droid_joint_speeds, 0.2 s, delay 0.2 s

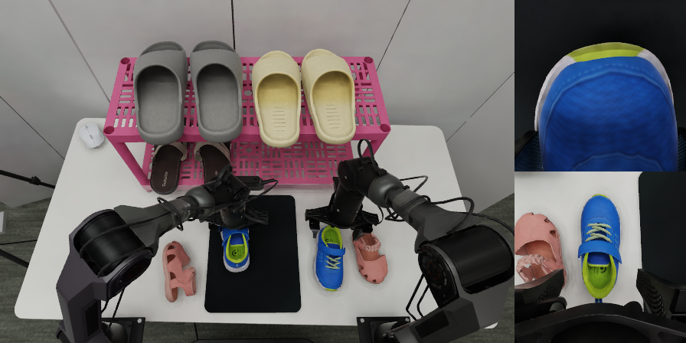R joints 18 102 -58 6 64 20, 234 -204 95, -26 1 -97, 8 100 -1, 91. L joints -45 118 -74 -1 51 -44, 265 43 56, -1 0 -100, 1 -100 0, 70. Camera 2 -3 866, 46 -1 -89, 0 -100 1

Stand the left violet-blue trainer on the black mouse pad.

[0.01, 0.09, 0.12, 0.02, -0.21, 0.00, 0.08, -0.04, 0.31, -0.27, 0.19, 0.16, -0.08, 0.70]
